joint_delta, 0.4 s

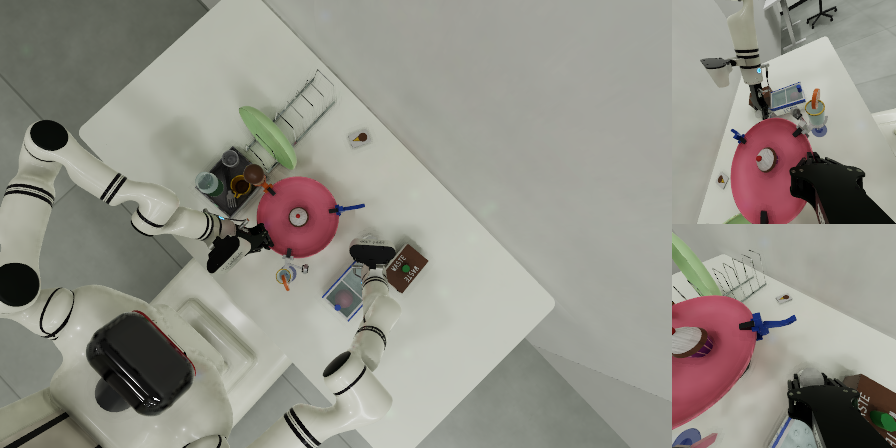R joints 80 90 -40 57 -110 -17 66, 469 -154 47, 37 31 -87, 64 -77 0, 46. L joints -46 -80 -24 -110 143 -36 6, 299 30 121, 27 -51 -82, -93 7 -36, 4. Camera 368 -105 1354, 6 4 -100, 68 -73 1

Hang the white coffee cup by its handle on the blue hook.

R537451509561504510492489 L500500500500500500500496
